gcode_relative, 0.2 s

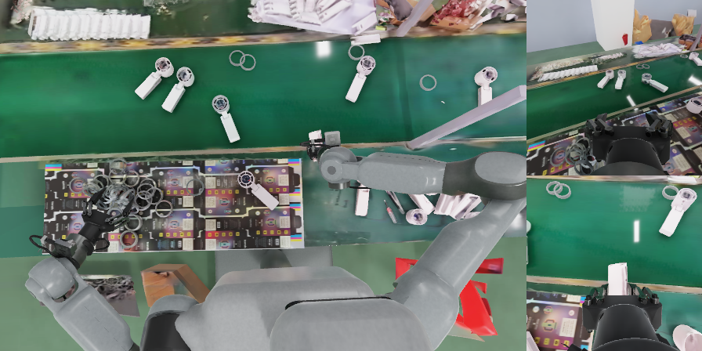R 439 -156 58, 36 3 -93, 8 -100 0, 44. L 294 457 213, 75 -29 -59, -37 -93 -1, 89. Camera 199 36 1237, 13 0 -99, -5 -100 0

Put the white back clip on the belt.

T1 G91 G1 X18.6 Y6.9 Z0.5 A-0.2 B-0.5 C-0.8 S22.1
